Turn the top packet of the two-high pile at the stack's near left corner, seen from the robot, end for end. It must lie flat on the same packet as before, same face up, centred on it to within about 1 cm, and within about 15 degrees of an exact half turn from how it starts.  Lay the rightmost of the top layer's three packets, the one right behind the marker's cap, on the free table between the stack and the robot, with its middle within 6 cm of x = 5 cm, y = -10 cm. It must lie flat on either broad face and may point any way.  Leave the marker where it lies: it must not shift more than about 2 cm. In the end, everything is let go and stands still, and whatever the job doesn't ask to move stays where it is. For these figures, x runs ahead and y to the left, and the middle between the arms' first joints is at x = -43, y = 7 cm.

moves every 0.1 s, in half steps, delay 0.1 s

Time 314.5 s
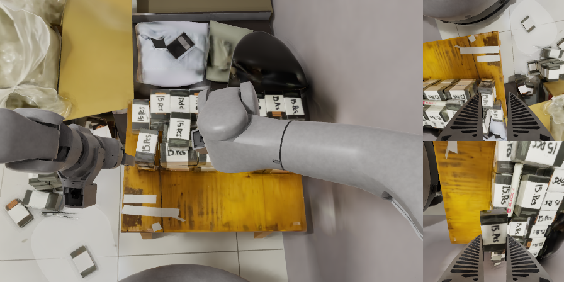C567 R548706325533593517484488598048e575595269 L470711319520595525402518509054e419574246

R484510464
R478522449502498500490
R476530435500496500490
R484548450498496500490
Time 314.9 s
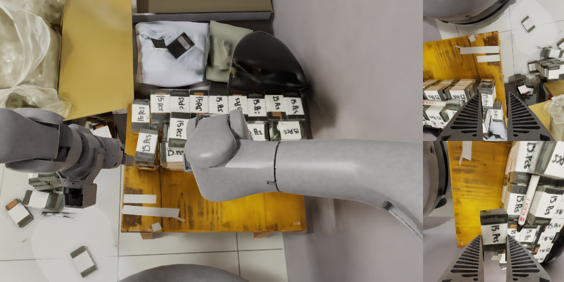C567 R544710316532593519482487597048e575598269 L470711319520595525402518509054e419574246

R490564467e486536498
R491568471500496500490e482538498
R494540487
R497538488
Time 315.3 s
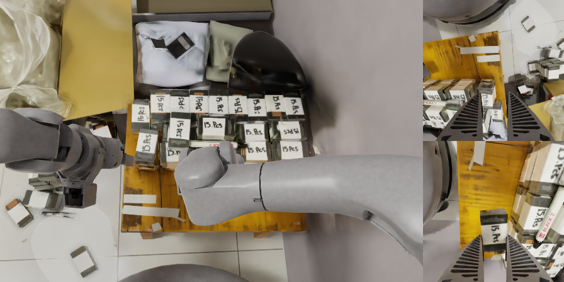C567 R542721311531593519480487597048e573605269 L470711319520595525402518509054e419574246

R497544492
R495546491
R495538495500498500490e482508500
R494530497e484498502
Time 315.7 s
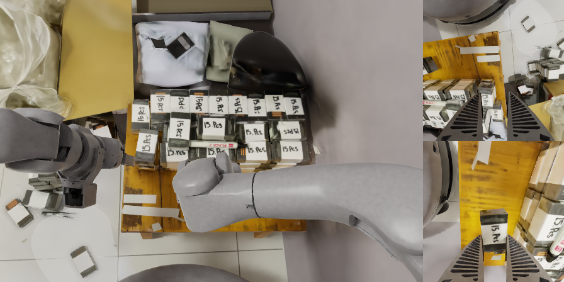C567 R543730309532593518479488597048e572610268 L470711319520595525402518509054e419574246

R491516505
R496510503
R498514498
R498514498
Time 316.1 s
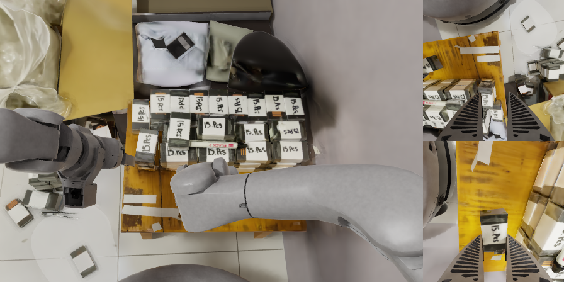C567 R541732310531593519479487597048e570610268 L470711319520595525402518509054e419574246

R500514498e488490503
R500514500e485486504
R491504511
R495506505
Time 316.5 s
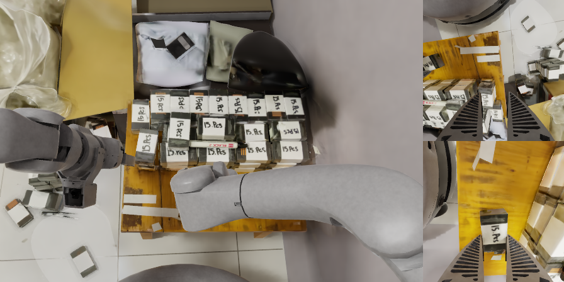C567 R542735309531593519479487597048e568610268 L470711319520595525402518509054e419574246

R498504500
hold
hold
hold
R500500500498498500526
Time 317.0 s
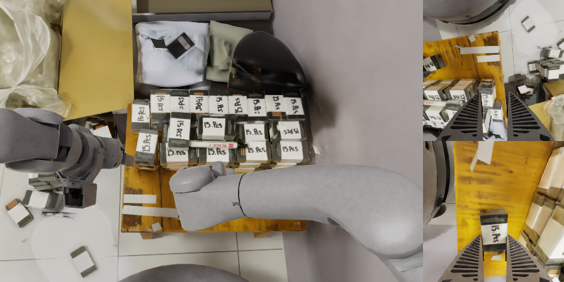C567 R541736309531593519479487597047e568610268 L470711319520595525402518509054e419574246

R500500500500498500526
R498496504502500500523
R500496500500500500505e490482503
R489464495e485458508
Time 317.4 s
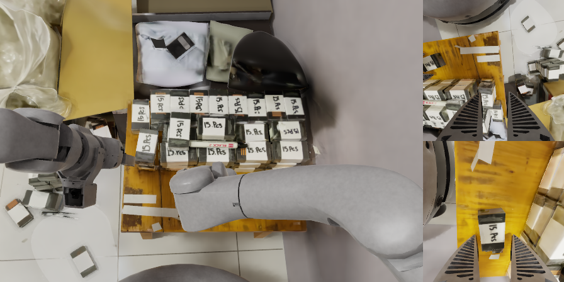C567 R542736308532593518479488597071e567607269 L470711319520595525402518509054e419574246

R472428499
R466408500
R467402506
R479438508
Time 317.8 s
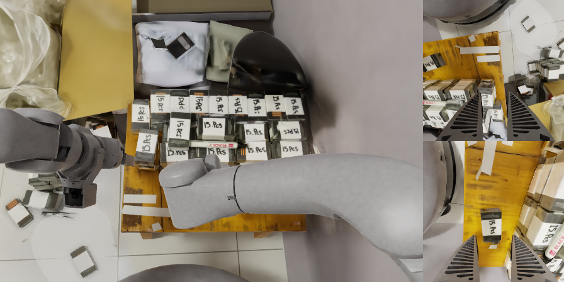C567 R536720309531593519478488597071e565599270 L470711319520595525402518509054e419574246

R494478503e488472501
R503498494e490484499
hold
hold
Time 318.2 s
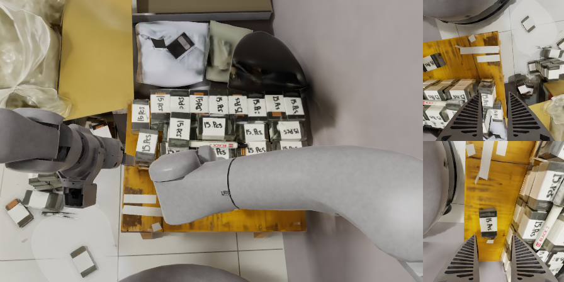C567 R534717309531593520478487597071e563594270 L470711319520595525402518509054e419574246

R502502496
hold
hold
hold
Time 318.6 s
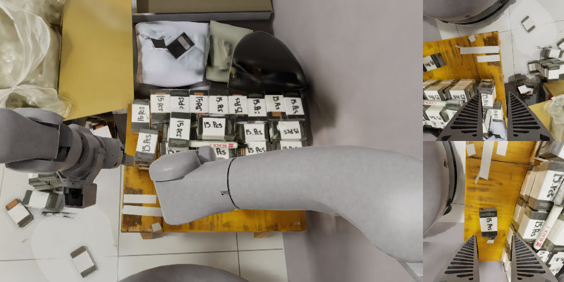C567 R535717309531593519478487597071e563593270 L470711319520595525402518509054e419574246

hold
hold
hold
hold
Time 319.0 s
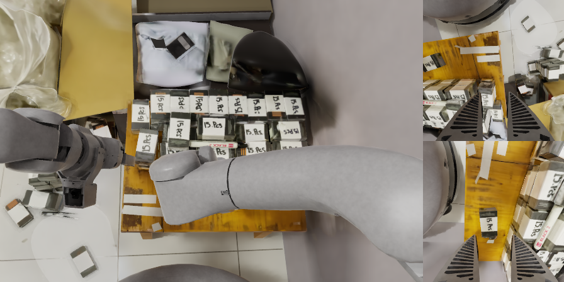C567 R535717309531593519478487597071e563593270 L470711319520595525402518509054e419574246

hold
hold
hold
hold
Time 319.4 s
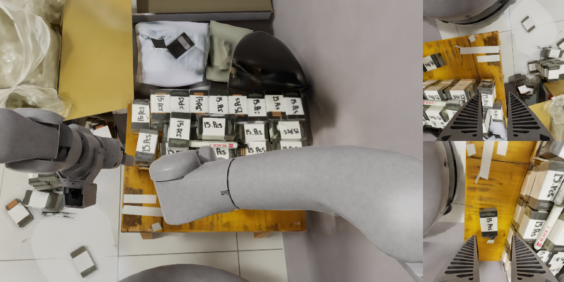C567 R535717309531593519478487597071e563593270 L470711319520595525402518509054e419574246

hold
hold
hold
hold
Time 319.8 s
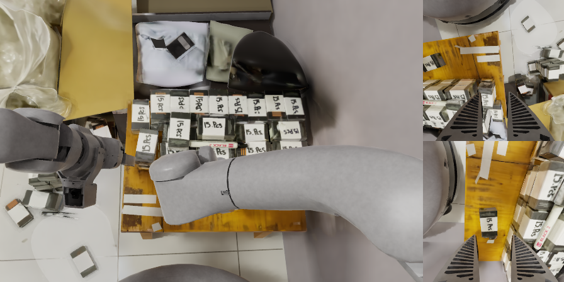C567 R535717309531593519478487597071e563593270 L470711319520595525402518509054e419574246

done
